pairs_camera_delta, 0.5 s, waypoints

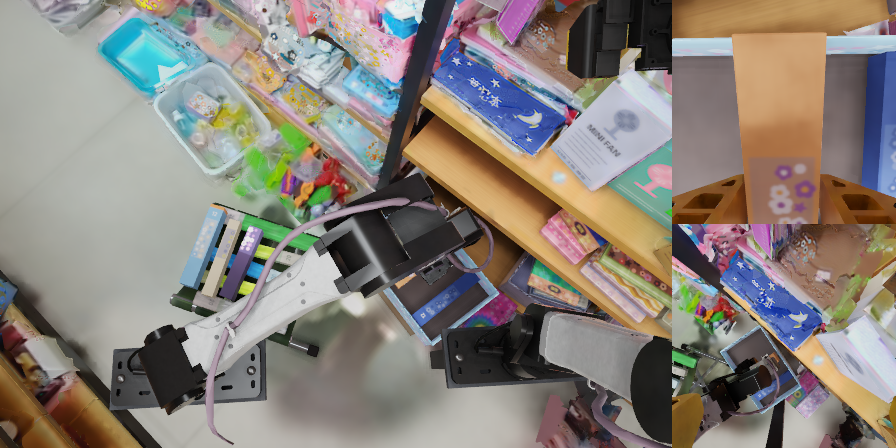R 289 -168 463, -1 -18 98, 100 -4 0, 94. L 187 64 981, 23 10 97, 59 77 -22, 33. Camera 704, 0 -28 -96

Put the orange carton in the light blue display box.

R: position x=+0 y=+0 z=+0 | L: position x=-7 y=+13 z=+23 rotation rx=-0.1 ry=-0.1 rz=+0.4 grip=-5
